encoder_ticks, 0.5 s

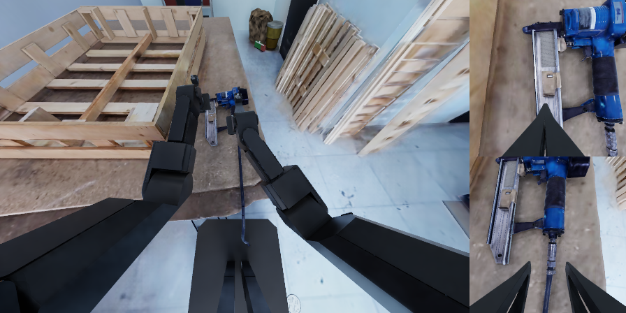R joints -24 -6 34 -87 1 -26 74, 611 8 123, 61 10 -78, 15 -99 0, 45. L joints 35 0 -6 71 8 9 -72, 718 167 121, 54 -7 -84, 3 -99 11, 0. Torso joints 14. Base. Camera 218 24 549, 50 0 -87, 0 -100 0
1774,1979,2434,1055,2063,1754,2894,45,2450,2047,1984,2852,2133,2148,1224,0,14,0,0,2048

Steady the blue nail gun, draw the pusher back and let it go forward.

1774,1979,2434,1054,2063,1754,2894,44,2450,2047,1984,2852,2133,2148,1224,0,14,10,2,2048
